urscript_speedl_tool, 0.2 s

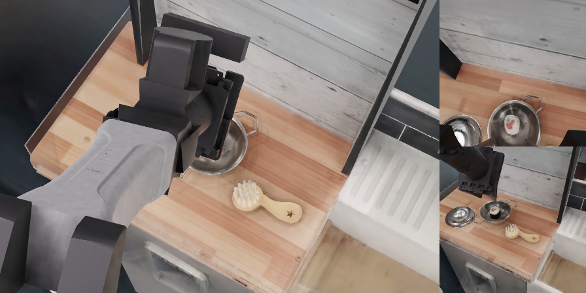R -26 798 398, 22 76 61, 94 0 -35, 39. Camera 887, 0 90 43, 100 0 0

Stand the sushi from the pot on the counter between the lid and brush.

speedl(in_tool([-0.002, 0.002, 0.003, -0.01, -0.03, 0.00]), a=5)
rq_move(121)
